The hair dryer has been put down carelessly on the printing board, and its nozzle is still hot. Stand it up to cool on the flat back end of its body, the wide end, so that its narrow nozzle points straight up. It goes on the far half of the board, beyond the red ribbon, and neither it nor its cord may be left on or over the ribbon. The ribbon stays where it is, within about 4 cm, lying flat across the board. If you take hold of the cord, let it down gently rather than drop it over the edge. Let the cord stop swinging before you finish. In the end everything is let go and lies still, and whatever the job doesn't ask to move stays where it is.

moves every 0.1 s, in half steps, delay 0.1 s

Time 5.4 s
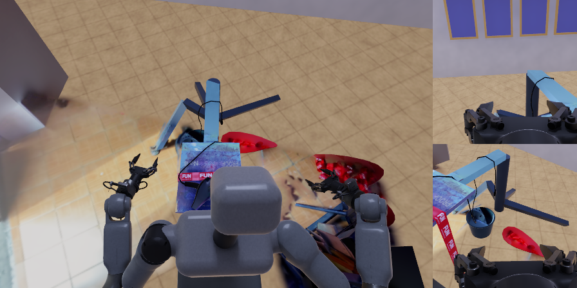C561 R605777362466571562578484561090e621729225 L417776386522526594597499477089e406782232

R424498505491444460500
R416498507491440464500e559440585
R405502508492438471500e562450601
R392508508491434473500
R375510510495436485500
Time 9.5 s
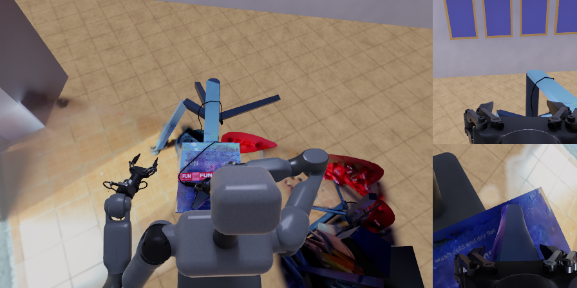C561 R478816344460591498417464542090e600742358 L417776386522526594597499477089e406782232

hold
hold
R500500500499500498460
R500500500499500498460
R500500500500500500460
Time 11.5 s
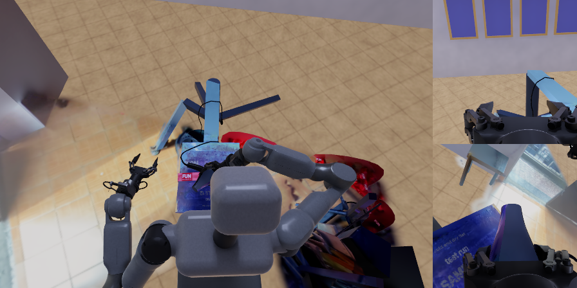C561 R483786360426564481442451565073e622743339 L417776386522526594597499477089e406782232

R542470586471520540490
R542474582471520540490
R540478583472520541490
R540482578470520542490
R540488578469520540490
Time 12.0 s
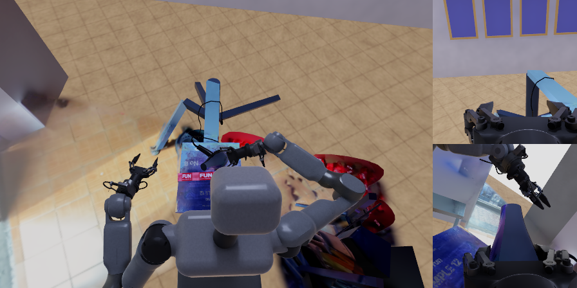C561 R492779379405526482472455585073e628748328 L417776386522526594597499477089e406782232

R541492576472518541490
R537494573472516541490
R536498571470516542490
R535504570471518544490
R536510567472518541490
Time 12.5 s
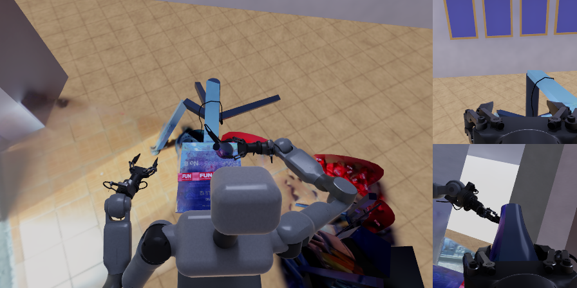C561 R503777397401485496500474597073e624759327 L417776386522526594597499477089e406782232

R534518557473514539490
R531518552474514538490e452584486
R522524538480512531490e453582479
R518524527483512529490
R511518517491506518490
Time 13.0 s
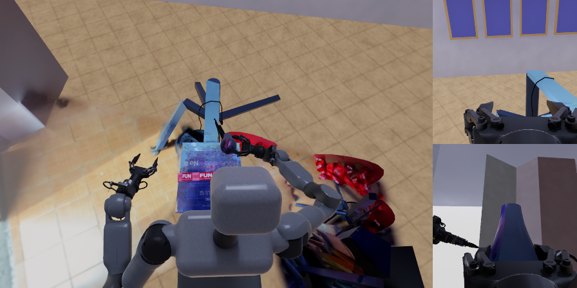C561 R511783408410458512515498599073e616774325 L417776386522526594597499477089e406782232

R505514509497502508490
R505498509e487518493
R503492505e494514492
R502490504
R499490503
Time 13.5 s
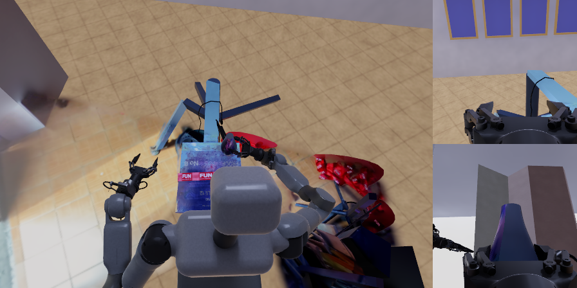C561 R512786409411456514515500599073e612780324 L417776386522526594597499477089e406782232

R500490504
R500490504
R499492503
R501494502
R501494502
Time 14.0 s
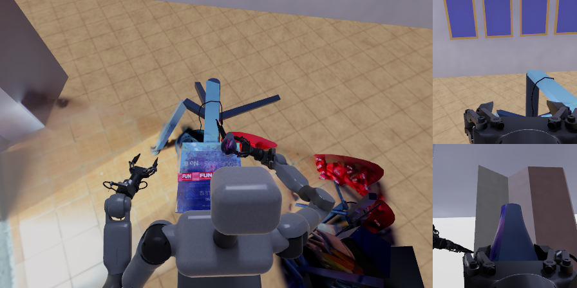C561 R512785409411456514516500599073e612780324 L417776386522526594597499477089e406782232

R500496500
hold
hold
hold
hold
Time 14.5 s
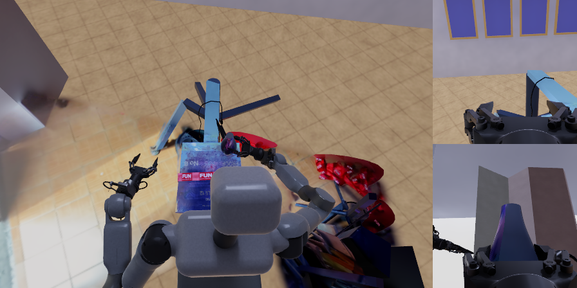C561 R512785409412455514515499599073e612780324 L417776386522526594597499477089e406782232

hold
hold
hold
hold
hold
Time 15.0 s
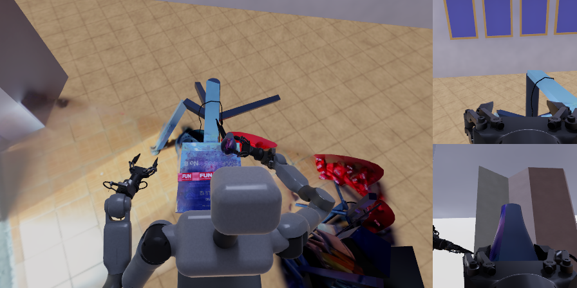C561 R512785409412455514515499599073e612780324 L417776386522526594597499477089e406782232

hold
hold
hold
hold
hold
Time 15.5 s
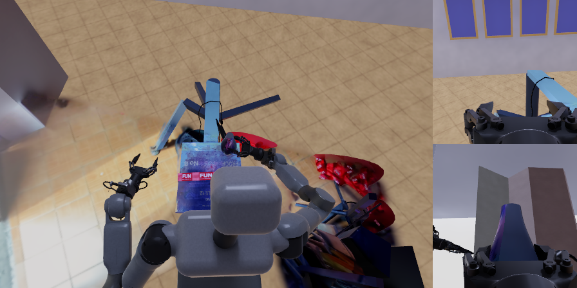C561 R512785409412455514515499599073e612780324 L417776386522526594597499477089e406782232

hold
hold
hold
hold
hold
hold
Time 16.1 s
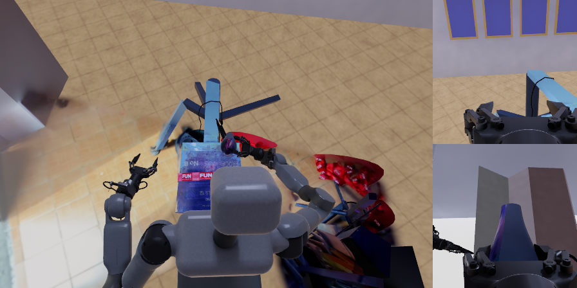C561 R512785409412455514515499599073e612780324 L417776386522526594597499477089e406782232

hold
hold
hold
hold
hold
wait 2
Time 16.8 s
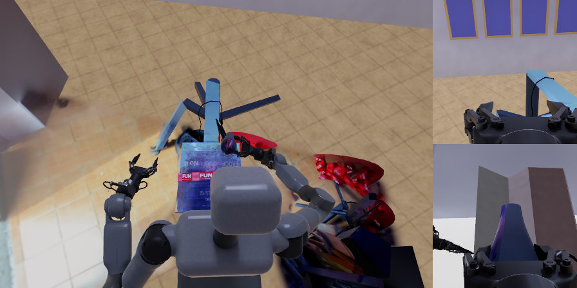C561 R512785409412455514516499599073e611780324 L417776386522526594597499477089e406782232

hold
R501508502
R501516502
R500528500
R499534498e471532492
R498534501e470534490
R499528503
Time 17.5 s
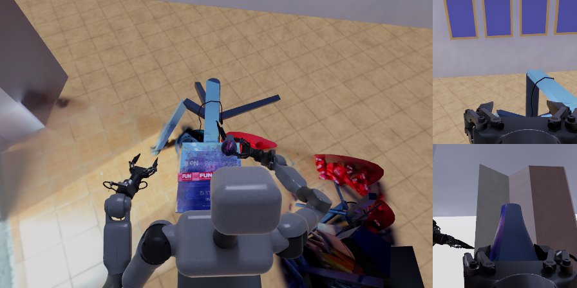C561 R512791409412455514516499599073e608783323 L417776386522526594597499477089e406782232

R497524499
R497520499
R497512499
R498508501e482520491
R497506499e486518489
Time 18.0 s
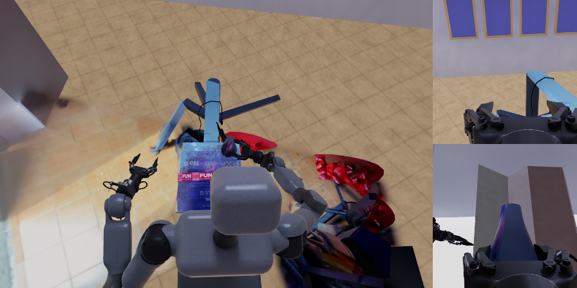C561 R512794409412455513515499599073e605787323 L417776386522526594597499477089e406782232

R497504499
R496506497
R496506497
R496506497
R498504496
